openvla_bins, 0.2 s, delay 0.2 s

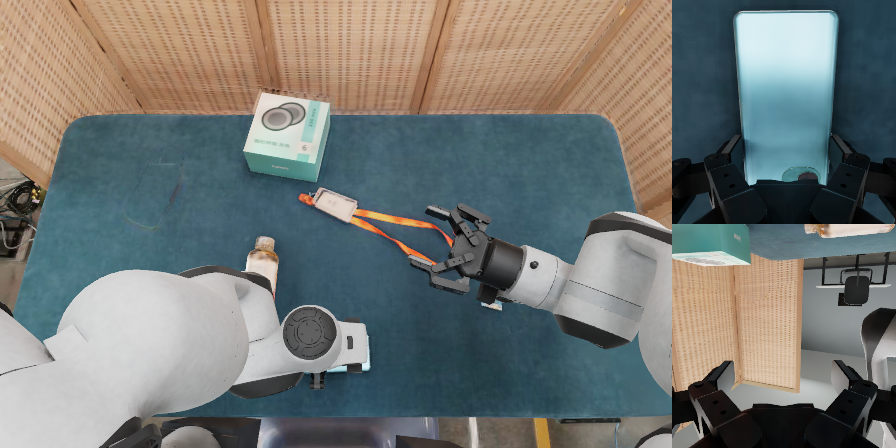R 140 17 697, -92 -36 14, -39 86 -34, 85. L -36 262 858, 0 37 93, 3 93 -37, 72. Camera 908, 0 -37 -93

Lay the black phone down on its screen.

128 128 128 128 128 128 255 129 128 128 127 127 127 95
